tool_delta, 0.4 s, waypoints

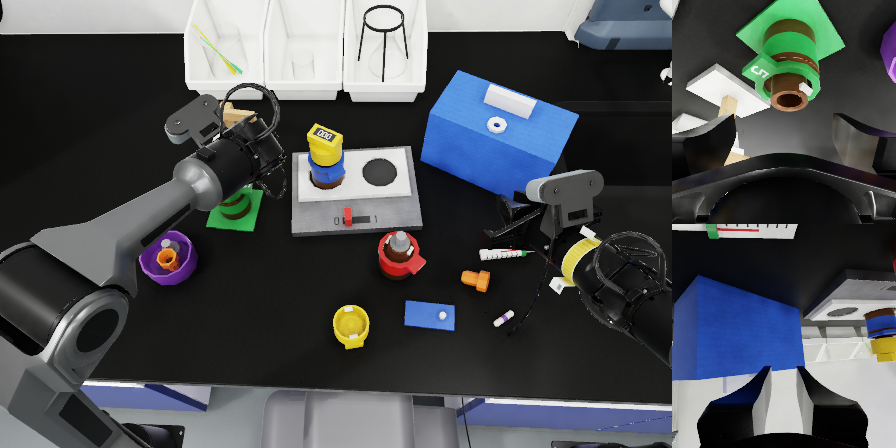R 226 560 340, -27 48 83, -96 -9 -26, 22. L -205 584 424, -41 80 44, -72 1 -70, 82. Camera 697, -4 87 48, 100 4 0

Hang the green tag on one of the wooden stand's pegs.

R500500500500500500501 L517501536498500501501
